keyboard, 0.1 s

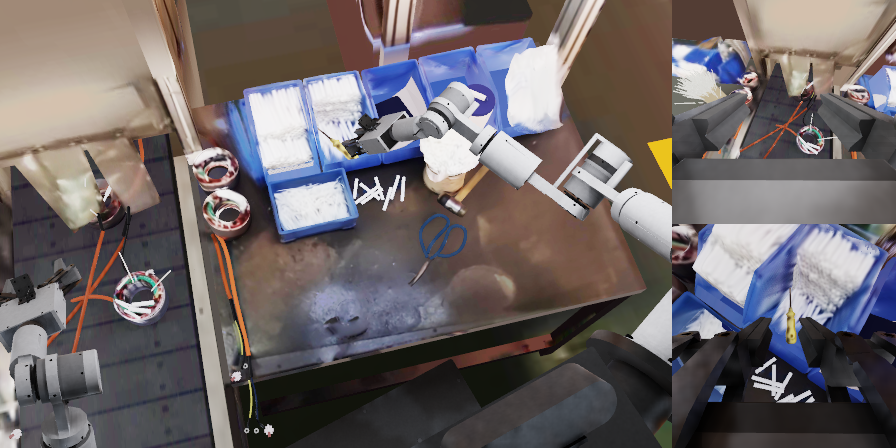R 44 1366 816, -42 82 40, 68 -1 73, 30. L -537 1119 388, -35 65 68, 90 3 44, 74. Base. Camera 1506, 0 92 40, 100 0 0

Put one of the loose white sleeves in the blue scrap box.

R> d6 f4 k2 e2 z3
